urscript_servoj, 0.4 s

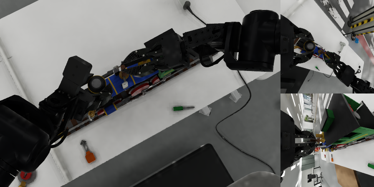R joints -58 -57 93 -96 125 5 -18, 458 -71 210, 32 81 -49, -93 37 1, 12. L joints -72 43 -91 -104 72 43 4, 462 16 202, 28 -51 -81, -88 -48 0, 49. Camera 216 34 1101, 18 -11 -98, -52 -86 0
servoj([-1.0138, -0.9950, 1.6253, -1.6750, 2.1867, 0.0798, -0.3156]) # right
rq_move(222) # right
servoj([-1.2648, 0.7492, -1.5925, -1.8197, 1.2543, 0.7475, 0.0658]) # left
rq_move(122) # left

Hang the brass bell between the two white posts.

servoj([-1.0299, -0.9655, 1.6285, -1.6196, 2.2080, 0.1005, -0.4024]) # right
rq_move(255) # right
rq_move(240) # left
